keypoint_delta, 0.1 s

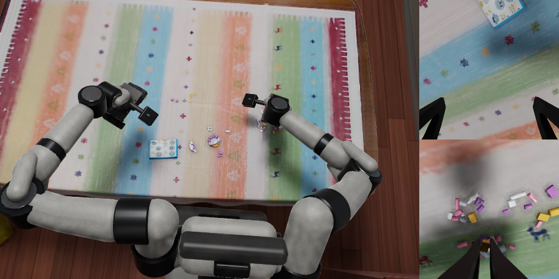R 217 1181 438, 1 100 -1, 36 0 93, 9. L -246 1037 406, 0 100 0, -53 0 -85, 89. Camera 1221, 0 96 29, 100 0 0

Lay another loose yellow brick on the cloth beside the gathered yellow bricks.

R467493510502501512495500504 L500500500497500496502500504
